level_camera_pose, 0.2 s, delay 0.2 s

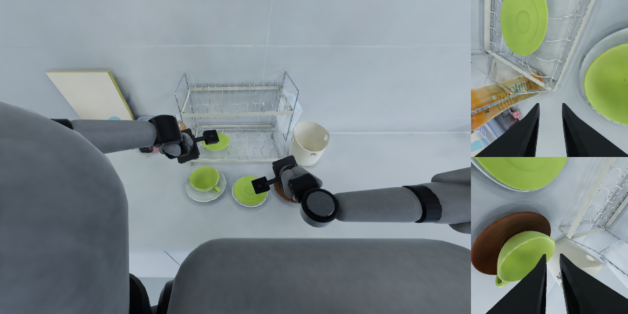R 163 450 354, 10 77 63, -34 -57 75, 15. L -163 428 442, 0 84 55, 31 52 -80, 26. Base. Camera 564, 0 72 70, 100 0 0
R541613338510577563466443575015 L459607360500584555531552420026 B500500500

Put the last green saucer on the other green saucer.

R550609343518574565464444575016 L465609365496579561525560424026
